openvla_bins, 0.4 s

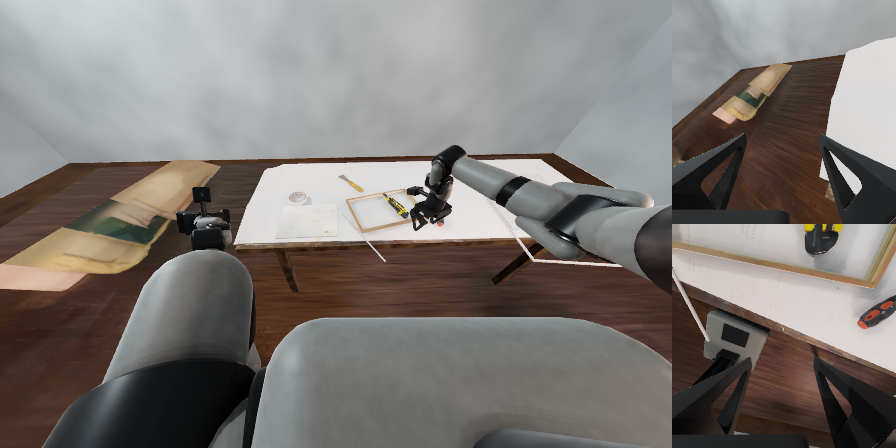R 316 2 673, 1 69 72, 90 -31 29, 75. L -445 -28 640, -55 -29 78, 83 -10 55, 89. Base. Camera 593, -2 -69 -72

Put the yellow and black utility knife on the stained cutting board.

128 128 128 128 128 128 213 128 128 128 128 128 128 254 144 129 128
